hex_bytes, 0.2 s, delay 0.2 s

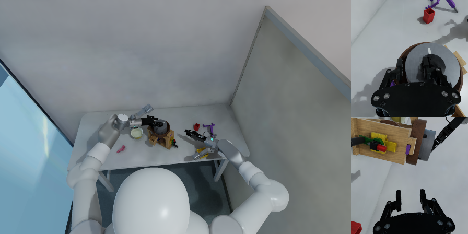R 91 980 659, -81 20 55, -29 -95 -8, 33. L -108 952 731, 74 51 45, 52 0 -86, 32. Camera 1142, 1 78 63, 100 -1 0

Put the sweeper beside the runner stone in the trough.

80080080080080080089776F7E566C8087587AE90E
